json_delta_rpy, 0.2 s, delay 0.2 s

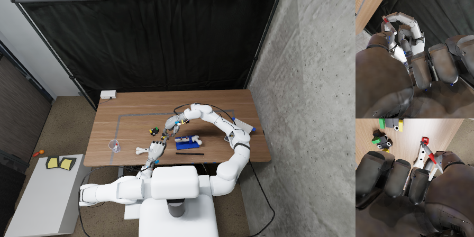R 427 40 208, -27 3 -96, -49 -86 12, 5, tips -55 -157 227, -54 -169 228, -30 -144 134, -9 -147 131, 10 -154 123. L 374 70 247, 83 -21 -52, 52 -6 85, 16, tips -58 155 221, -57 179 222, -30 153 127, -9 155 123, 10 161 115. Camera -190 -2 1392, 54 -2 -84, -5 -100 -1

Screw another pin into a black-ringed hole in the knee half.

{"right": {"position": {"x": -0.2, "y": 0.6, "z": -0.4}, "grip": 0.03}, "left": {"position": {"x": 5.8, "y": -2.9, "z": -2.9}, "rotation": {"roll": 0.3, "pitch": 1.4, "yaw": -0.3}, "grip": 0.18}}
